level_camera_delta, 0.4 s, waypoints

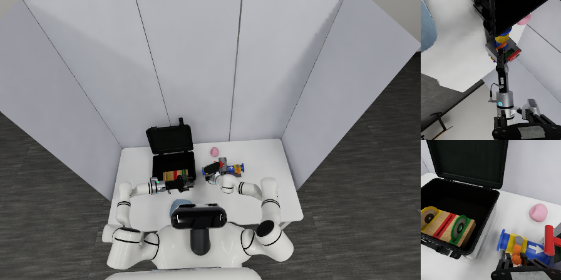R -27 1260 586, -29 79 54, 88 0 47, 23. L -129 1106 469, 94 25 24, -6 -58 81, 43. Camera 1376, -1 83 56, 100 2 0

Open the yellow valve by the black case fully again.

R495501500500500500490 L500500500500500500501
